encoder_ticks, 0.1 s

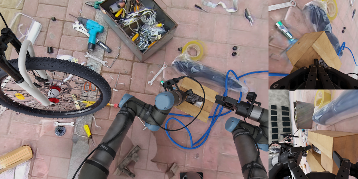R joints -114 -109 -122 -34 156 6, 500 -410 172, 43 80 -42, -20 -37 -91, 87. L joints -119 -120 -94 -30 67 -54, 530 -258 145, 20 -54 -82, 28 -77 58, 0. Camera 424 33 1199, 13 0 -99, -2 -100 0
747,808,665,1657,3823,2119,87,694,686,975,1711,2812,1431,0

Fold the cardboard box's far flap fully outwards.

753,814,665,1665,3821,2134,87,694,685,974,1711,2811,1431,0
